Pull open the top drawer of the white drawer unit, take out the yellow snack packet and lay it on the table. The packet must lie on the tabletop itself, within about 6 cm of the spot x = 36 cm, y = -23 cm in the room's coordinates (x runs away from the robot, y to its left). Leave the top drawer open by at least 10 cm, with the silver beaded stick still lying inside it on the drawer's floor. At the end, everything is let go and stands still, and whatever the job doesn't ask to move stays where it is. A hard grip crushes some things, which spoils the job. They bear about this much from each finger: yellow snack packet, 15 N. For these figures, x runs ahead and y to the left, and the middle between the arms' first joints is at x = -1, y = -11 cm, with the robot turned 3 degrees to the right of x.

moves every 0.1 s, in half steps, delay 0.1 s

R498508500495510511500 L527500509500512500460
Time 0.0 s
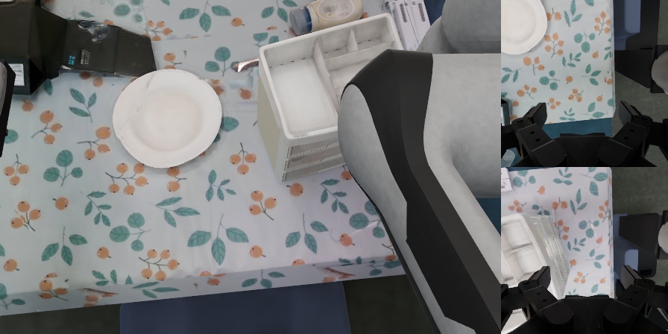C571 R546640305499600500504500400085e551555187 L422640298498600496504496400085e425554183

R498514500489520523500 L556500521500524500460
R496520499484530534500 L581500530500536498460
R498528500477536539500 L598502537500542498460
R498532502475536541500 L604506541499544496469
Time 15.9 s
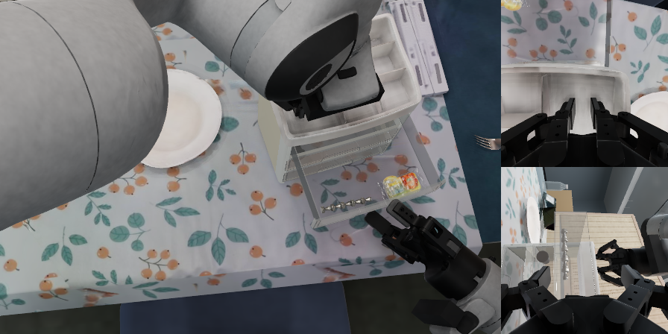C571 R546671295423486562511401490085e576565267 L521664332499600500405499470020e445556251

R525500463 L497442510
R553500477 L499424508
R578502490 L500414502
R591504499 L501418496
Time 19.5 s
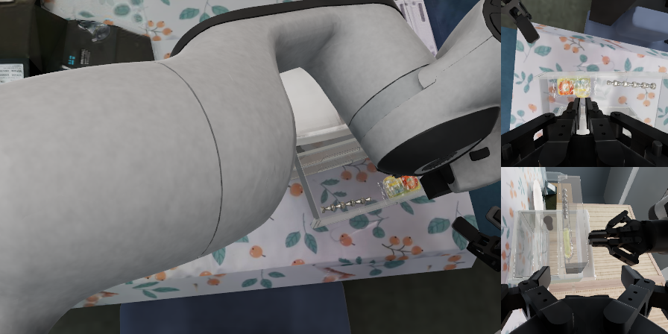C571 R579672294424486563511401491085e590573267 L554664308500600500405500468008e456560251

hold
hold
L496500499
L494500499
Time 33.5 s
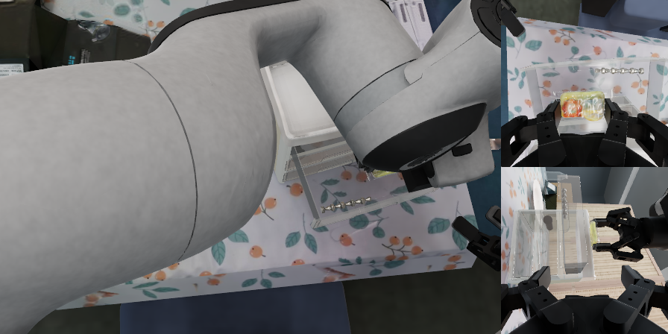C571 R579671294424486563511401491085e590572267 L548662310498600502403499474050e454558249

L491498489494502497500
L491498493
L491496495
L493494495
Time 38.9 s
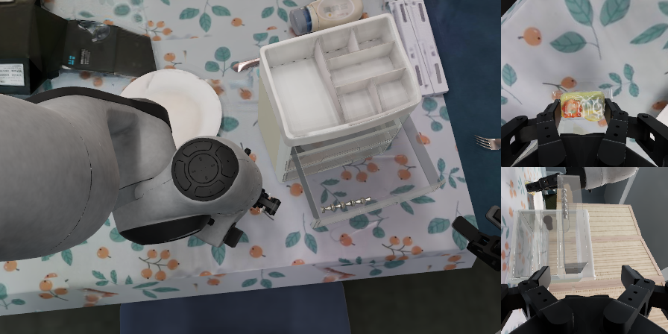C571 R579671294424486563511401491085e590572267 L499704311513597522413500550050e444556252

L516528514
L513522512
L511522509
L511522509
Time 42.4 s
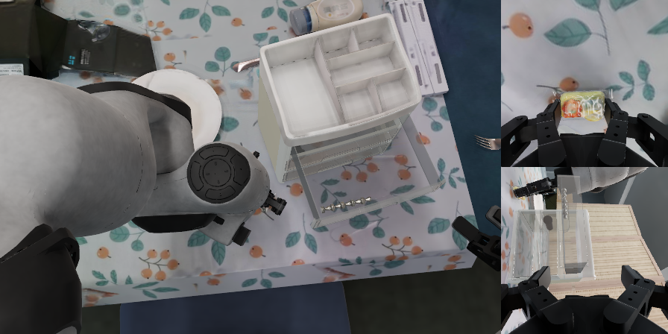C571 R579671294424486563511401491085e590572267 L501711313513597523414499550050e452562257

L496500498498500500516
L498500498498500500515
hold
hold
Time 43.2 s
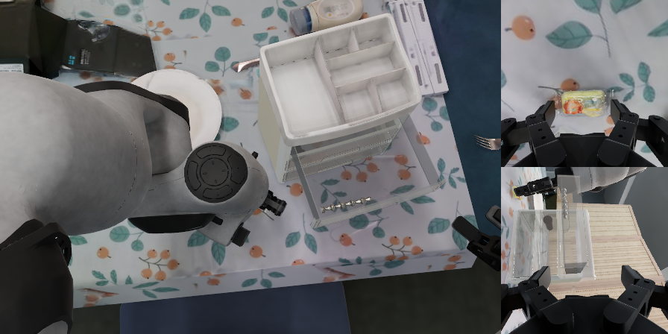C571 R579671294424486563511401491085e590572267 L501711313513597522414500551066e451562257

hold
hold
L498490500
L498480498
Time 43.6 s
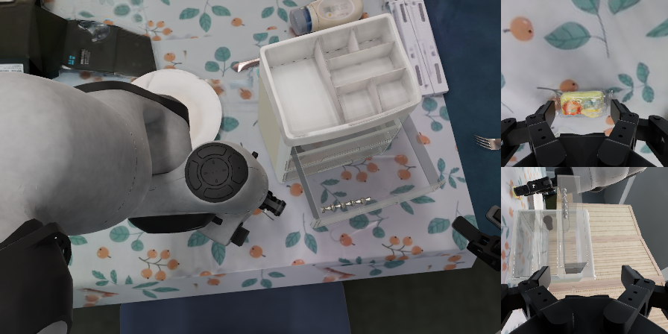C571 R579671294424486563511401491085e590572267 L501711313513597522414500551066e450561257

L493452489
L488430484
L483408478
L477394475
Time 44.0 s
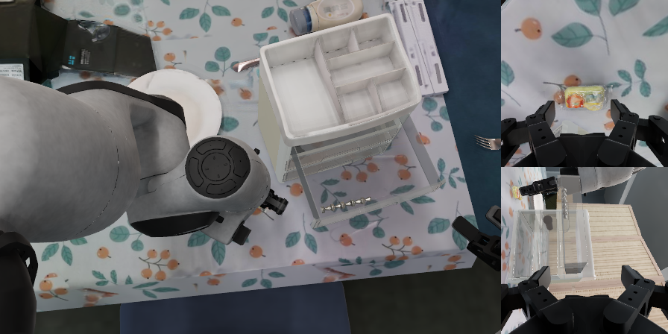C571 R579671294424486563511401491085e590572267 L501705312513597521414501550066e446558254

L478420479
L482450484
L489480491
L499498494
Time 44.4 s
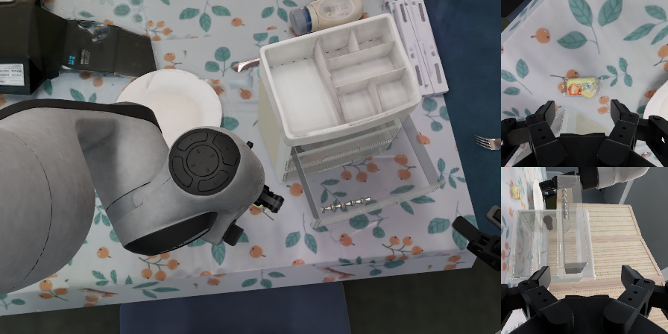C571 R579671294424486563511401491085e590572267 L498693309512597522414499551066e439552244

L504506499
L508506501
L508504503
L508504503
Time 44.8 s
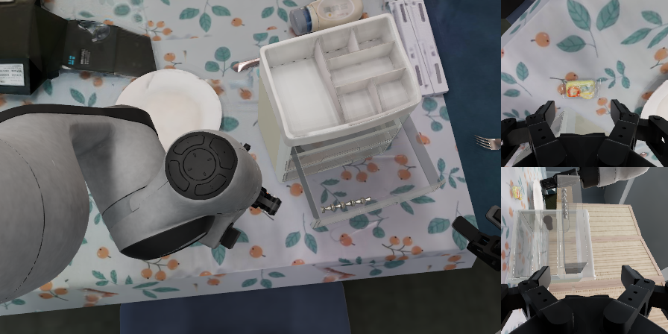C571 R579671294424486563511401491085e590572267 L498693309512597522414499550066e438551242

L508504503
L508504503
L508504503
L507504505
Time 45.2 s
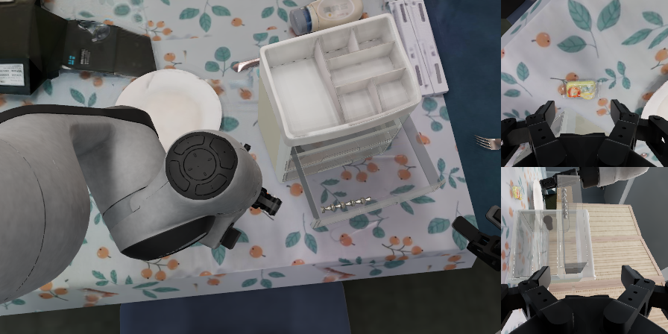C571 R579671294424486563511401491085e590572267 L498693308512597522414499550066e438551242

L507502505
L505500505
L503500504
hold
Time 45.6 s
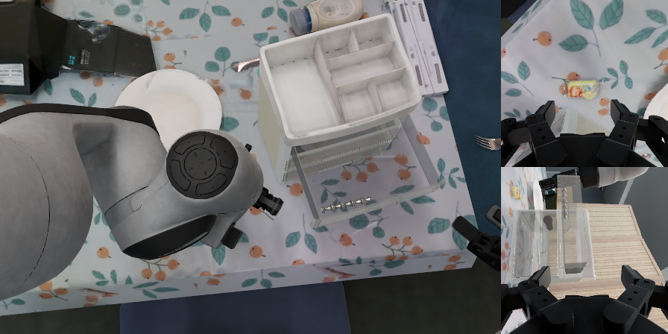C571 R579671294424486563511401491085e590572267 L499694309513597522414500550066e438551243

hold
hold
hold
hold
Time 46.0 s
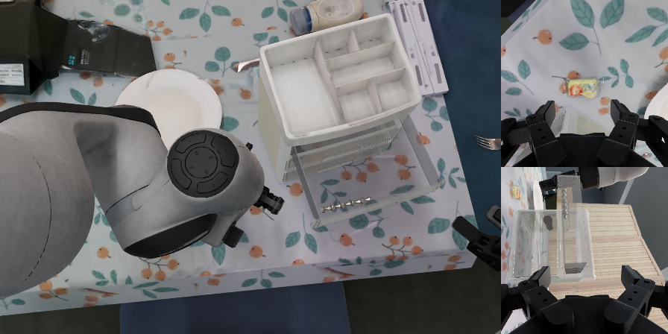C571 R579671294424486563511401491085e590572267 L499694309513597522414500550066e439552243

hold
hold
hold
hold
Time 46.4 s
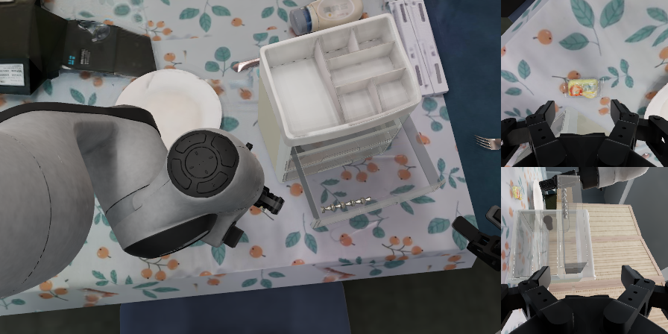C571 R579671294424486563511401491085e590572267 L499694309513597522414500550066e439552243

hold
hold
hold
hold
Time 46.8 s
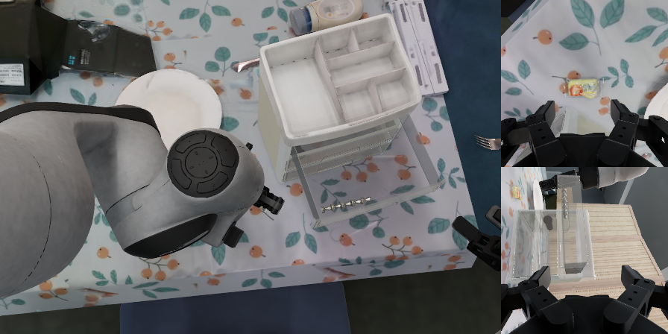C571 R579671294424486563511401491085e590572267 L499694309513597522414500550066e439552243

done
